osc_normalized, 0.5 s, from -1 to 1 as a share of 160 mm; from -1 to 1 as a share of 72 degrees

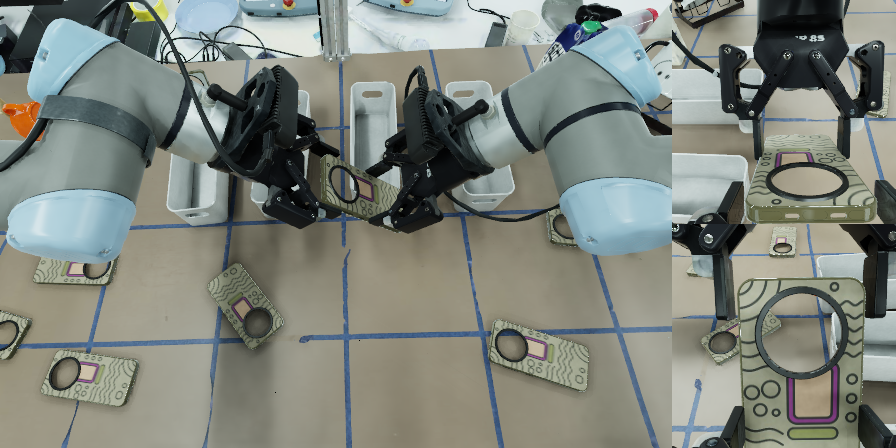R 480 -49 223, 0 71 -71, 100 1 0, 77. L 479 1 264, 1 -71 -70, -100 -1 0, 88. Camera 224 -14 693, 42 4 -91, -2 -100 -5

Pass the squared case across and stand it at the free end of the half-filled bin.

[-0.004, -0.001, -0.005, -0.001, 0.002, -0.001, -1.00, 0.000, 0.004, 0.005, -0.001, -0.002, 0.000, 0.14]
